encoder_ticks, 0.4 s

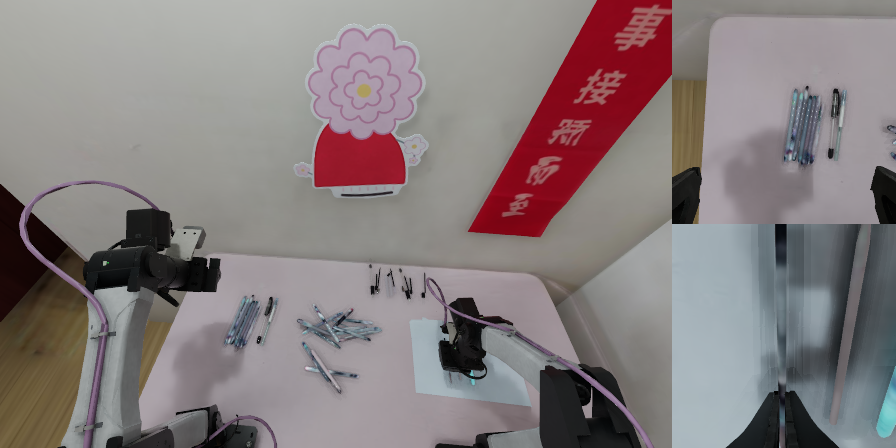R joints 7 88 41 -44 -1 9, 214 -280 26, -3 1 -100, -2 -100 -1, 3. L joints 14 74 90 -78 5 10, 276 361 312, 48 3 -88, 4 -100 -1, 90. Camera -45 42 896, 65 3 -76, 7 -100 3
2131,3054,2516,1543,2040,2145,3,2203,2889,3076,1161,2106,2165,90

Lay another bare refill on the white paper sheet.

2133,3053,2510,1562,2044,2144,0,2203,2889,3076,1161,2106,2165,90
